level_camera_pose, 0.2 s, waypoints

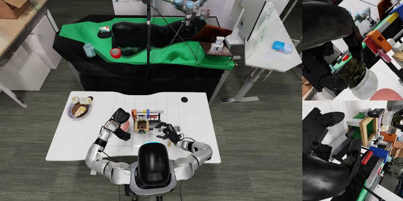R 32 980 431, -97 25 -4, -12 -29 95, 45, tips -9 59 129, -2 115 127, -44 50 62. L -198 933 503, -28 86 42, -82 1 -57, 40, tips -16 -62 127, -16 -113 126, -52 -47 58. Camera 1138, -1 82 57, 100 1 0
R508745358403525496488471595045t500500500i500500500m500500500 L450733376472586542418501443040t500500500i500500500m500500500

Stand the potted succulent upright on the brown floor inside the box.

R508744360404527498490471595051 L454728373474587542416501446000
